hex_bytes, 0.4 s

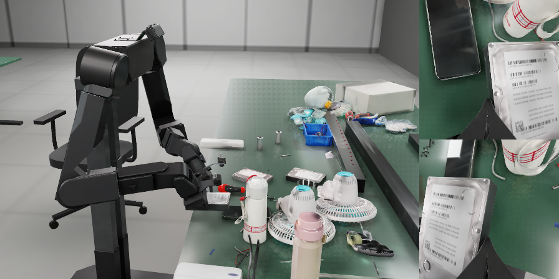R -14 729 1346, 47 83 31, 7 31 -95, 0. L 1 737 1457, 43 82 -39, -24 -31 -92, 0. Base. Camera 828, 0 34 94, 100 0 0

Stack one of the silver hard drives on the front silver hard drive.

8008018007FF802800FFF8007FF801801800800FFF84C8EC7D3
